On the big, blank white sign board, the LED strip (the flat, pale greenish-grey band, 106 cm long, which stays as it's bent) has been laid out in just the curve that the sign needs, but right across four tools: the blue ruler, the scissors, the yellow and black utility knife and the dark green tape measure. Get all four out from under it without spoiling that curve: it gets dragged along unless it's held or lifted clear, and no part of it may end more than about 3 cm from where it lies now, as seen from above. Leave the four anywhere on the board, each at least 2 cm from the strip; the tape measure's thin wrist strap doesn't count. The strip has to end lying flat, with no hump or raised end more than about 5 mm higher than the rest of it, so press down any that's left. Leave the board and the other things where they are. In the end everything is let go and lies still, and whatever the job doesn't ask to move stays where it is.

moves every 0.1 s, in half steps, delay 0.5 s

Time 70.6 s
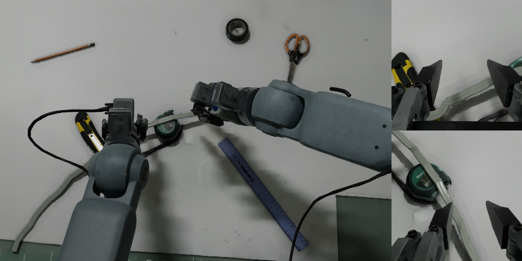C573 R495778345449580531522478595040e601670283 L456780340488579560599508509052e450702207

R484508498502488496500e476508502 L486514497498488496500
R492500501 L500502504e481500506
R502500504 L504500504e478500504
L505496507
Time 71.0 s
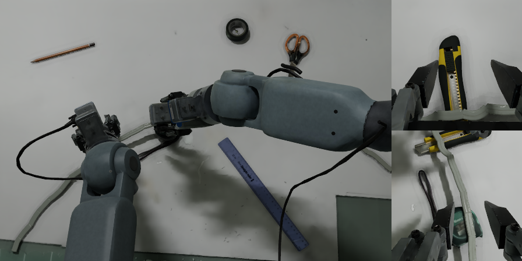C573 R474777334444582511480474594036e586667293 L437783336469579553588502548060e458703208

L508498505
L506498505
L506498505
hold
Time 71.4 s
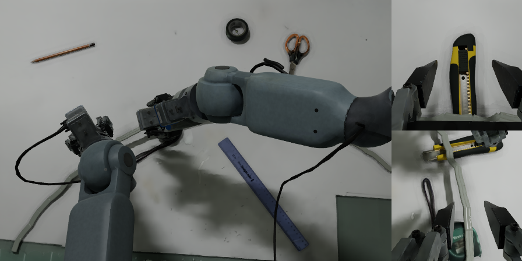C573 R470778333445583507471473592035e581667295 L433786335466580550583500556062e459703210

hold
hold
hold
R496520502500504500500 L498520498500498502500
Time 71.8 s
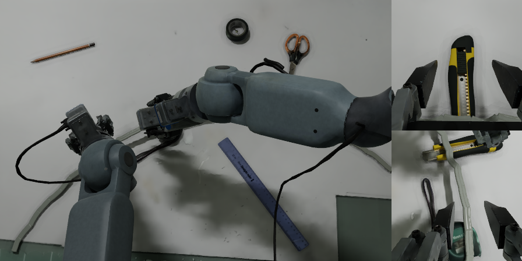C573 R470778333445583507471473592035e581667295 L434785336467580550583500555062e458703210

R489540505500506498500 L495538493
R484556502 L499554492e467498511
R483558506 L499556494e458498516
R493550507 L496542496
R499536508 L502532496
R501518506502500498465 L502516500500500500460e473496511
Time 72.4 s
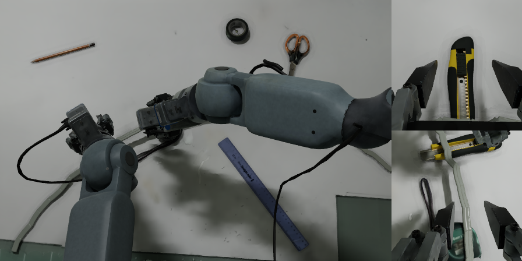C573 R469780333445583508473473592035e579669294 L433787336466579550583500556062e457703211

R502508504502500500465 L502506500500500500460e463496508
R500504502500500500477 L500500502500502502461
R500502500500500500493 L502500502500502500477
R500500500500500500493e503506494 L500500500500500500477
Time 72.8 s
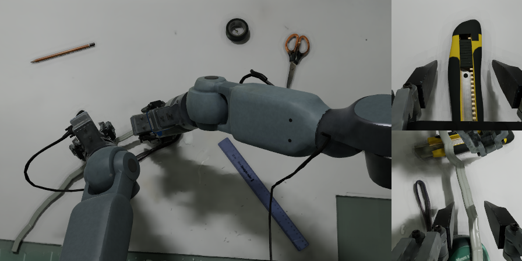C573 R465790333445583508473473593035e570673292 L433796335465579550583501556062e452702213

R500500500500500500493 L500500500500500500477
hold
hold
R500490500
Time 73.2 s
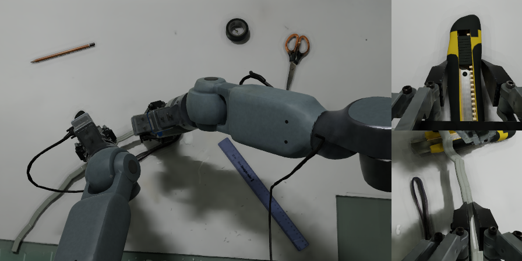C573 R465792334445583509473473592007e569674291 L433798335465579550583501556036e448702215

R500482500
R500478504 L493498511
R497480506 L486496521e467494525
R498488504 L469496543e459490546
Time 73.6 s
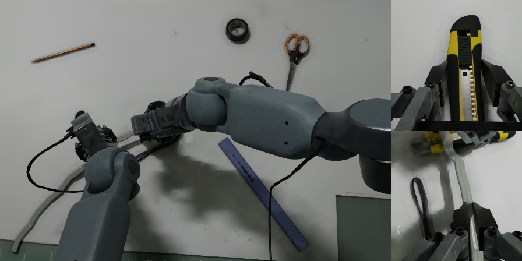C573 R465792334445583509473473592007e569674291 L433798335466579550583501556036e448702215

R498494502 L456496560
R498496502 L455496566
R498496504 L454500562
R498506502 L459502546
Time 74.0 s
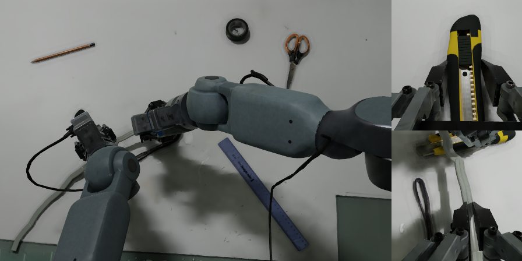C573 R466789334445583508473473592007e571674291 L433798336466580550583500556036e447702217

R500514502 L469502533e478484542
R500518500 L485504513e477488524
R500520498 L491500505
R502514498500500498519 L500500500500500500521
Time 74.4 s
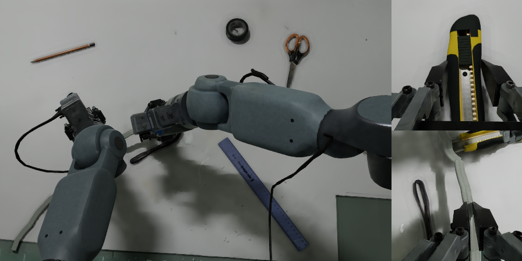C573 R465788334445583508473473593007e571673291 L426797348466579550583500555036e442700227

R502506496500500498519 L500498502500500500521
R502486496500500500516 L502474498502502500519
R504470496500500500505 L503454494502502500507
R525450507496506500500 L534436481502510500510e467500452
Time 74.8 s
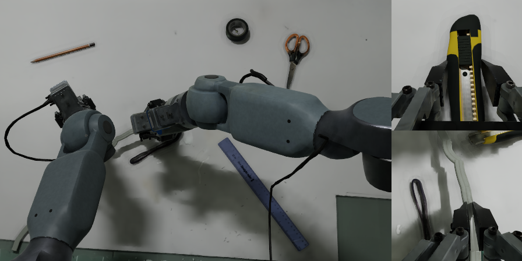C573 R465790334445583509473473592007e570674291 L421797353466580550583501556036e438697235

R539436510492508499500e566482505 L565426470502516500508e464500440
R570450521490510497505e573482497 L606448463504522500513
R586468527488514499505 L631474455504522498510
R603486531486514497505 L636492445502520500514
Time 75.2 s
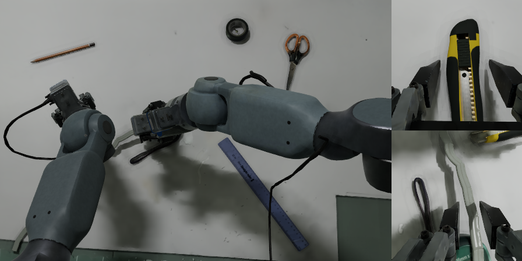C573 R466790334446584509473473593025e572674291 L421794353466579550583501555056e437697232

R607490533486514497500 L634494447502520500509
R595496532490512497500 L634496447502520498513
R588504529492510497500 L630496447502520500509
R562508520494508497500 L626502446502518500512
